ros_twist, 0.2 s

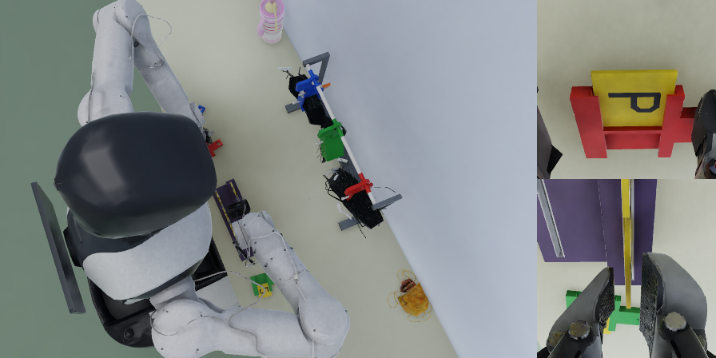R 212 -98 84, 0 0 -100, 100 1 0, 15. L 153 307 12, -1 0 -100, 98 18 -1, 82. Camera 193 -221 1330, 11 23 -97, 92 -40 1

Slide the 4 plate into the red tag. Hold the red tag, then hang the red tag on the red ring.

right_twist: {linear: {x: 0.006, y: -0.001, z: 0.003}, angular: {x: 0.00, y: -0.01, z: -0.01}}
right_gripper: {position: 0.000}
left_twist: {linear: {x: 0.002, y: 0.002, z: 0.000}, angular: {x: 0.02, y: 0.01, z: -0.01}}
left_gripper: {position: 0.041}
